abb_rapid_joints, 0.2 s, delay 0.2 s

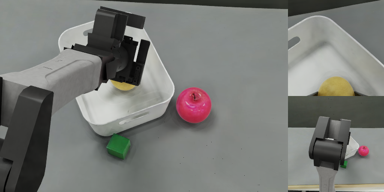R joints -34 105 65 -8 0 0, 250 371 48, 38 55 -74, 83 -56 0, 66. Camera 173 -79 717, 14 48 -86, 96 -28 0
MoveAbsJ [-33.8,105.3,65.2,-7.6,0.4,0.4], vmax, fine, tool0;
g_MoveTo 65.5;

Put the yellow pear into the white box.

MoveAbsJ [-33.8,105.3,65.2,-7.2,0.4,0.4], vmax, fine, tool0;
g_MoveTo 74.0;
